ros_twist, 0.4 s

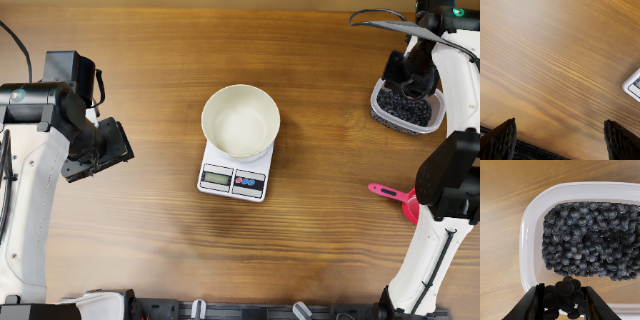R 474 -299 113, 11 -3 -99, -35 -94 -1, 21. L 262 269 213, 6 3 -100, 43 -90 -1, 60. Camera 53 28 862, 32 1 -95, 2 -100 0

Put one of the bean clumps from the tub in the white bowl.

right_twist: {linear: {x: -0.001, y: -0.001, z: 0.000}, angular: {x: 0.00, y: 0.00, z: 0.00}}
right_gripper: {position: 0.019}
left_twist: {linear: {x: 0.000, y: 0.000, z: 0.000}, angular: {x: 0.00, y: 0.00, z: 0.00}}
left_gripper: {position: 0.060}
